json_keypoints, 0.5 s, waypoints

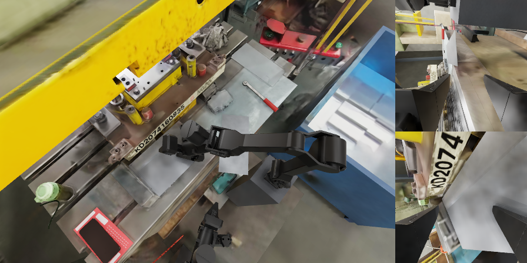R 354 -87 120, 57 53 -63, -45 -44 -78, 84. L 108 -58 28, 35 -88 -32, -12 29 -95, 51. Camera 150 -13 821, 25 -27 -93, -74 -67 0
{"right": {"points": [285.5, -150.4, 195.3, 377.7, -64.4, 160.5, 331.1, -109.8, 79.6]}, "left": {"points": [65.4, 47.6, 66.2, 103.5, -47.6, -5.7, 112.0, -68.5, 61.9]}}

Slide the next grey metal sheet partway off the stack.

{"right": {"points": [277.2, -151.4, 211.4, 369.0, -65.0, 175.3, 320.2, -112.1, 93.9]}, "left": {"points": [65.5, 47.6, 66.2, 103.4, -47.3, -6.4, 112.1, -68.7, 62.3]}}
